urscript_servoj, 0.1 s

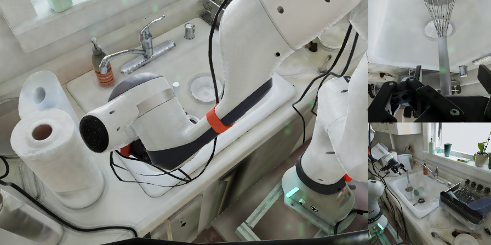R joints 51 2 2 -130 -43 99 141, 380 227 145, 31 -69 -65, 91 41 0, 79. Camera -37 519 796, 44 -37 -82, -64 -77 0
servoj([0.8922, 0.0410, 0.0409, -2.2614, -0.7548, 1.7246, 2.4529])
rq_move(26)

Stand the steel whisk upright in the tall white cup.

servoj([0.8599, -0.1247, 0.0045, -2.3037, -0.6177, 1.8135, 2.2980])
rq_move(17)
